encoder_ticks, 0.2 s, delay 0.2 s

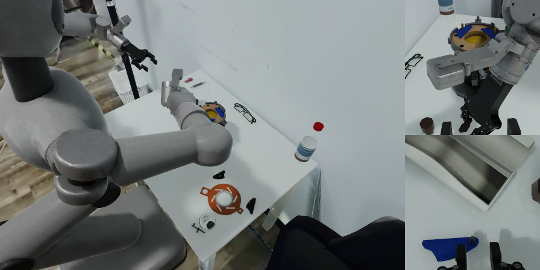R joints 71 7 -102 -79 101 32 -32, 453 147 50, 38 41 -83, 74 -67 1, 21. L joints -79 83 103 -87 -73 -17 -63, 402 262 248, 28 -91 -31, -96 -29 0, 50. Camera 21 -565 878, 39 49 -78, 78 -63 0
2861,2130,891,1147,3196,2415,1682,21,1153,2989,3217,1057,1219,1856,1335,50

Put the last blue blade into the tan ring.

2841,2084,875,1222,3175,2406,1718,17,1153,2989,3217,1057,1219,1856,1335,50
